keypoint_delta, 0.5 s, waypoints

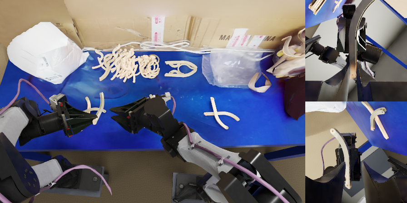R -113 697 203, -76 45 47, 8 79 -61, 28. L -176 667 178, 89 25 38, -3 -81 59, 10. Camera 815, 1 94 33, 100 -1 0

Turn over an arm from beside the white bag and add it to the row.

R495490505497488502496497498 L501497499500500498501485510
